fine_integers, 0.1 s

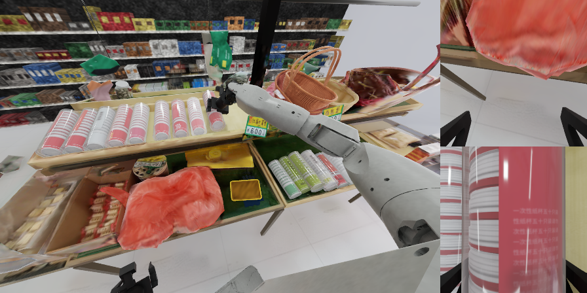R 825 -274 488, 67 18 -72, -16 -92 -37, 76. L 376 294 130, 78 6 -62, -2 -99 -12, 89. Base. Head -28 42. Camera 177 27 858, 65 -35 -67, -47 -88 0
82520,-27394,48812,-26379,4065,-9807,7611,37620,29387,13031,-27366,1102,-13167,8938,0,0,0,-4895,7370

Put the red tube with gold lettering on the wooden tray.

83001,-27311,47914,-26501,4104,-9824,6585,37619,29386,13028,-27374,1103,-13152,8938,0,0,1,-4881,7374
